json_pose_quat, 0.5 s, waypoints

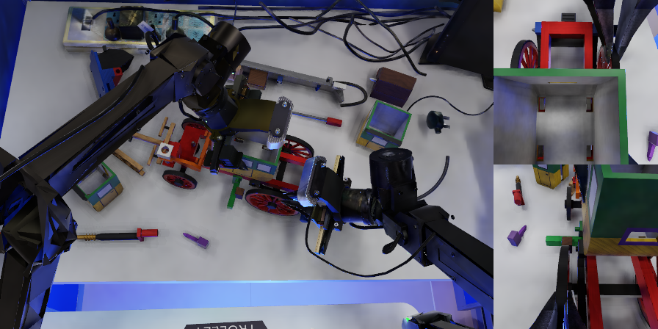R 246 -116 89, 26 83 -49, 95 -30 0, 8. L 323 -47 133, -15 -47 -87, -95 30 1, 70. Camera -4 10 856, 38 -7 -92, -4 -100 6
{"right": {"position": [0.246, -0.116, 0.089], "rotation": [0.297, -0.697, -0.510, -0.407], "gripper": 0.008}, "left": {"position": [0.323, -0.047, 0.133], "rotation": [0.206, 0.574, -0.779, 0.148], "gripper": 0.070}}

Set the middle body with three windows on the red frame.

{"right": {"rotation": [0.297, -0.697, -0.511, -0.406], "gripper": 0.000}, "left": {"position": [0.324, -0.047, 0.122], "rotation": [0.206, 0.573, -0.779, 0.150], "gripper": 0.029}}
